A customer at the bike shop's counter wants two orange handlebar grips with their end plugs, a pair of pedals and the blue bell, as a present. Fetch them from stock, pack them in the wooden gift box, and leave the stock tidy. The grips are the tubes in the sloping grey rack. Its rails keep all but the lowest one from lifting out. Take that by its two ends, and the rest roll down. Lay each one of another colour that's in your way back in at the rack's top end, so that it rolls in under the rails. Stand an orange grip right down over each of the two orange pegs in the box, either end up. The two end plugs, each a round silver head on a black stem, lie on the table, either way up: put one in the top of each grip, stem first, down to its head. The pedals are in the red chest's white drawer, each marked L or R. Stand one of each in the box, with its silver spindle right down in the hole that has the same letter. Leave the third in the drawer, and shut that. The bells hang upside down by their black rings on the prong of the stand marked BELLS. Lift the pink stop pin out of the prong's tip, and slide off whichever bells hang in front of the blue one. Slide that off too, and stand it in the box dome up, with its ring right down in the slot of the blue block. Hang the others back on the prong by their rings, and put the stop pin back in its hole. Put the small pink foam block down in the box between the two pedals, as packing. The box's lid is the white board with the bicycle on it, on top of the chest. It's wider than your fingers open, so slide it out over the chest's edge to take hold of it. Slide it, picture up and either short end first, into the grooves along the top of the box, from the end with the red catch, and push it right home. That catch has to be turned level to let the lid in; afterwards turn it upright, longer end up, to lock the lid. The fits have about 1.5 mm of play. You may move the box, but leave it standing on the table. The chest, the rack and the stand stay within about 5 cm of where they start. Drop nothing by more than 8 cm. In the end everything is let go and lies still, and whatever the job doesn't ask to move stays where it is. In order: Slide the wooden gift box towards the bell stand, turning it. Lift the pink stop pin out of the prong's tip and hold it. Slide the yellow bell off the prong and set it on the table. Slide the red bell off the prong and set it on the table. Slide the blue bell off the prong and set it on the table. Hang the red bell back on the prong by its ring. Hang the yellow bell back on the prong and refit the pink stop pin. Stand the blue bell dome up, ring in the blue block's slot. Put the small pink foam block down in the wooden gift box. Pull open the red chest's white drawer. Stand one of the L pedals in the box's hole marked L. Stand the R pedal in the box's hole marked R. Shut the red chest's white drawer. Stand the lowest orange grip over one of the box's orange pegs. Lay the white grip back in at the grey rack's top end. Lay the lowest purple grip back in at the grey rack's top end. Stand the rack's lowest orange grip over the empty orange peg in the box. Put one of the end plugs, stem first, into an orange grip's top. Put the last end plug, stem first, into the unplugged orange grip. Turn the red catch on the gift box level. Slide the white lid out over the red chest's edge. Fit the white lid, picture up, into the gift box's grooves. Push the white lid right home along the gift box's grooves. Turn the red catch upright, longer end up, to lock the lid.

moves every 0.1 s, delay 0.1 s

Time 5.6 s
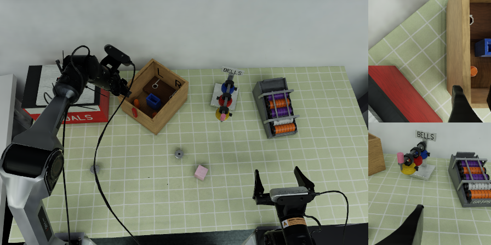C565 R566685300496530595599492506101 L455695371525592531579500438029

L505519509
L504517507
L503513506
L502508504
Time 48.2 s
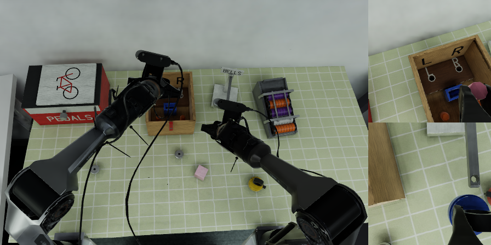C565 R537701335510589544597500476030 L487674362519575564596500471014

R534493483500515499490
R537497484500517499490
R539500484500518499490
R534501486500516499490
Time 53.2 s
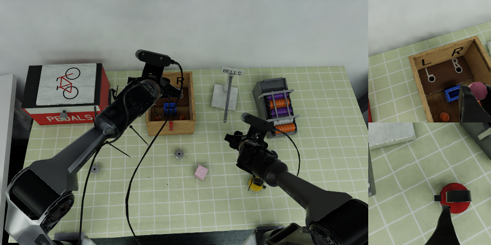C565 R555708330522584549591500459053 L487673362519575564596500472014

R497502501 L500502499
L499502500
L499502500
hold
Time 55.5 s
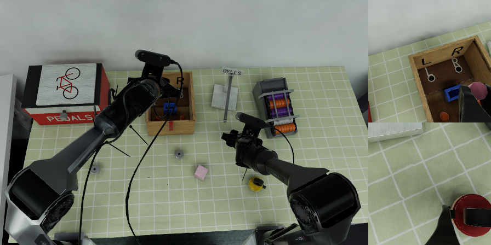C565 R555719336520585549593500463053 L487674362519575564596500472014

R503500500500502500466
R503500500500502500479
R503500500500502500490
R503500500500502500490
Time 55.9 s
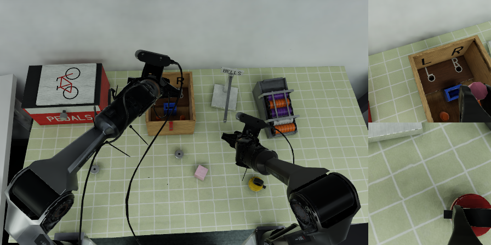C565 R555719336520585549593500463030 L487674362519575564596500472015

R503500501500502500490
R503487500
R502474499
R497458490503499499490
R491445483506496498490
R477443481505492498490
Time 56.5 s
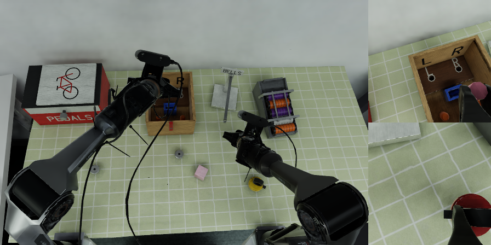C565 R555712334520584550593500463030 L487674362519575564596500472015

R467447482503489498490
R465467496501490500490
R468484508499492501490
R474495514499494501490
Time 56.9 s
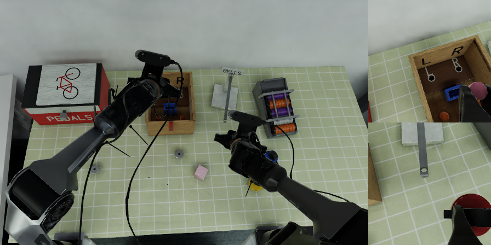C565 R546699330517582554596499473030 L487674362519575564596500472014

R481499513498496501490
R485502511499497501490
R487502511
R489502511500499501490
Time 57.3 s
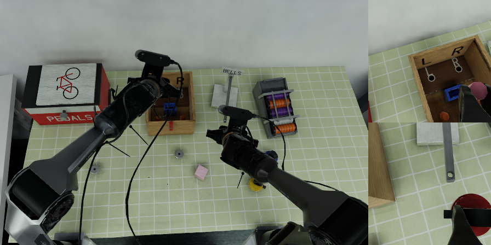C565 R540699333514584553597498477030 L487674362519575564596500472014

R489501511500498502490
R489500510500498502490
R491499508501498503490
R492499508
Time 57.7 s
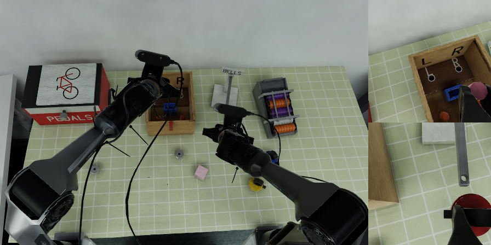C565 R537701336514584552598497478030 L487674362519575564596500472014

R492499509
R493500509501499502490
R494498508
R496496506
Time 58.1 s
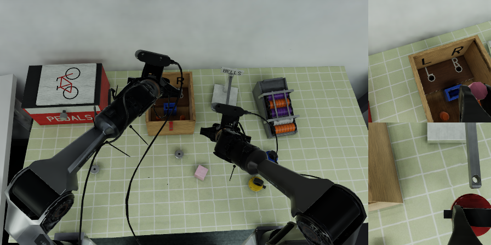C565 R536703337513585551598498480030 L487674362519575564596500472014

R497495505
R498495505
R498494505
R498494505
R498495505
R498495505
R498495505
R498495505
R498495505
R498496503
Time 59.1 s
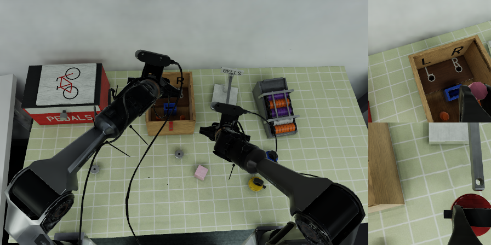C565 R535703337512585552598498480030 L487674362519575564596500472014

R499497502
R499498501
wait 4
R503500504499499500490
R506501509
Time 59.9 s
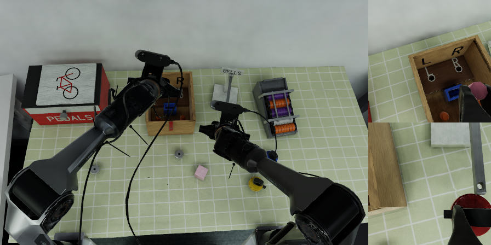C565 R535702338511585552598499480030 L487674362519575564596500472014

R507501516
R506501521499498500490
R505500524
R505500525
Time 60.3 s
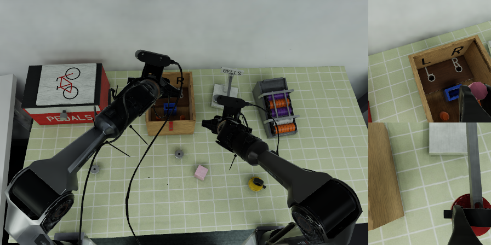C565 R537702344511585551598499481030 L487674362519575564596500472014

R505500525
R505500525
R505499526
R505499526
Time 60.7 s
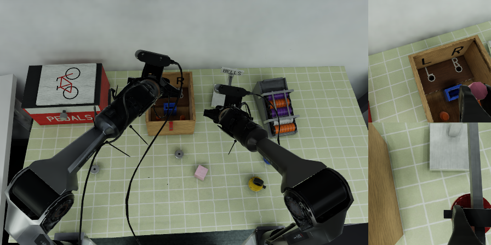C565 R539702352510585551598499482030 L487674362519575564596500472014

R505499526
R505499525
R506499525501500500490
R506499525
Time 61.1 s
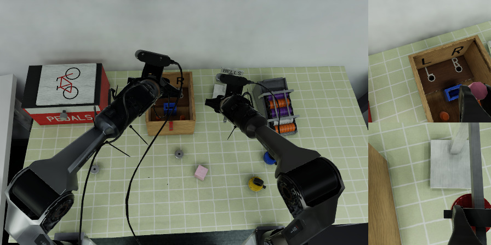C565 R540702361510585551598499482030 L487674362519575564596500472014

R504503517
R502507510
R501506504
R500503502
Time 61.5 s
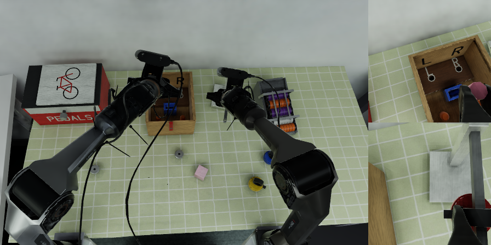C565 R541703366510585551598499482030 L487674362519575564596500472014

R500500502501500500519
R500500501500500500519
R500500501500500500513
hold
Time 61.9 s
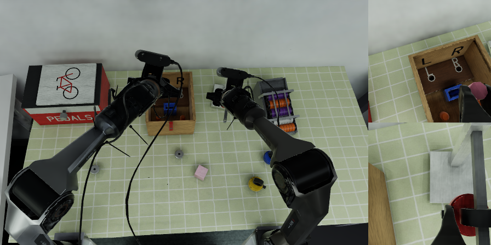C565 R541703367510585551598499482047 L487674362519575564596500472014

hold
hold
R500490495
R499478491
R498473478499501501500
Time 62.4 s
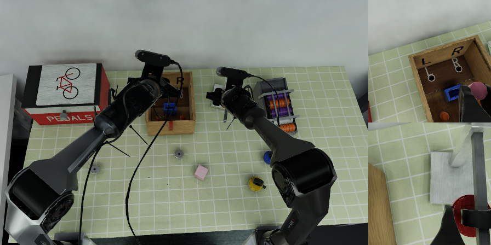C565 R541703367510585551598499482048 L487674362519575564596500472014

R496471467499502502500
R495478465499502501500
R496488459498503501500
R499494455497505502500
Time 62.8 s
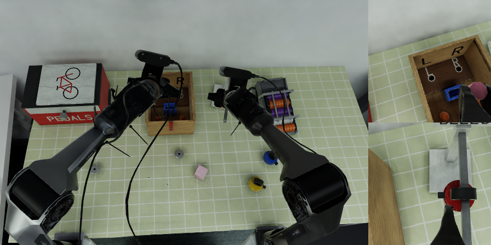C565 R541694361510585552598500481048 L487674362519575564596500472014

R501495451497505502500
R502496465498504501500
R504497465499504500500
R506498461499504500500
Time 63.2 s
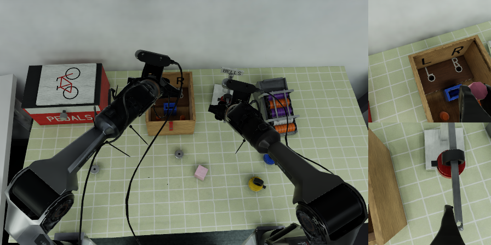C565 R540692347509586549597503476048 L487674362519575564596500472014

R507498453498505501500
R506498466499503500500
R509501466499504500500
R511503462499504500500
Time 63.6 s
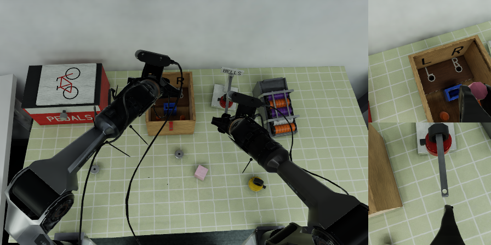C565 R542690336510587549596505472048 L487674362519575564596500472014

R514505454498505500500
R511504466499504500500
R513507467499504499500
R515509465499504500500
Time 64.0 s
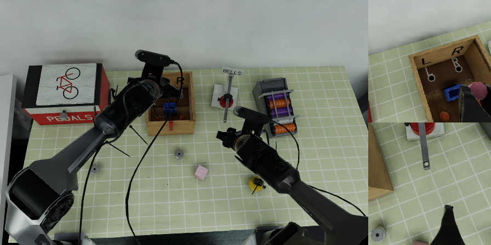C565 R545691325511587548595506468048 L487674362519575564596500472014

R518512459499505500500
R514509469499504499500
R516512470498504498500
R519516469498504498500
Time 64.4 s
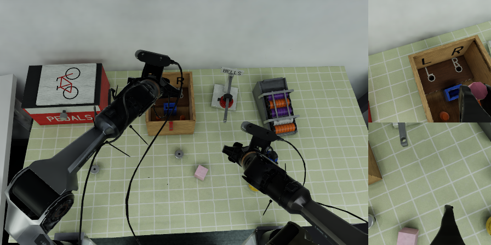C565 R548693315511588547593508465048 L487674362519575564596500472014

R522521463497505498500
R518516472498504498500
R517516475498504498500
R517517477498503497500
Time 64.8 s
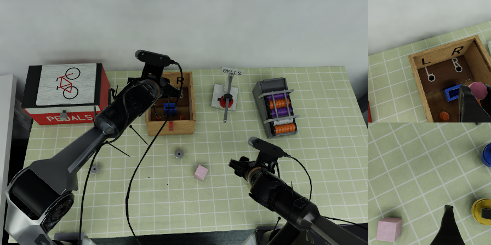C565 R553698306513589545592507461048 L487674362519575564596500472014

R518519477498503497500
R516515481498503497500
R514513485498502497500
R513512487498502497500
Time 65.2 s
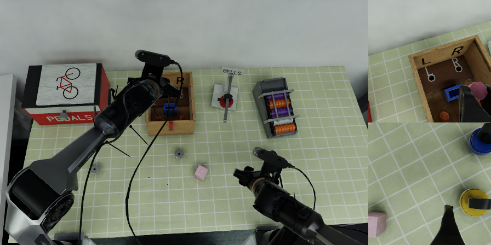C565 R557703300515589543591505459048 L487674362519575564596500472014

R512511488498501497500
R511510489499501497500
R509509490499501497500
R508507493
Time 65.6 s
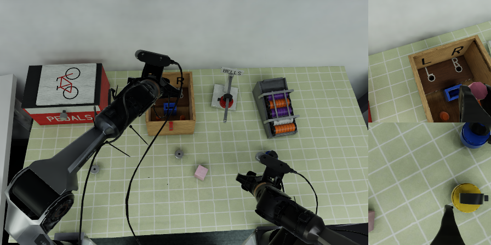C565 R559706297516590541590503457048 L487674362519575564596500472014

R508506493
R509507493499501497500
R509508492499501497500
R508506493
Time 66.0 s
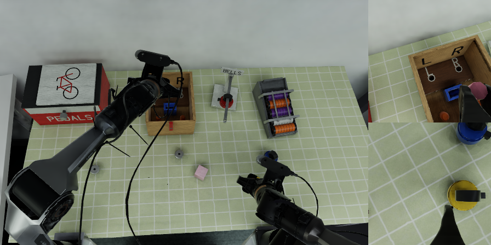C565 R561708295518590540590502456048 L487674362519575564596500472014

R507504495
R506502497
R506502497
R506502497
R505502497
R505502497
R506502497
R506502497
R506502497
R505502497
R505502497
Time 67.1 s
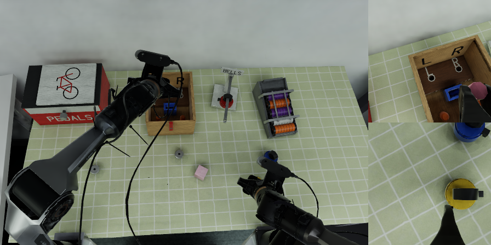C565 R561708295518590540590502456048 L487674362519575564596500472014

R505501497
R505501497
R505501498
R505502498
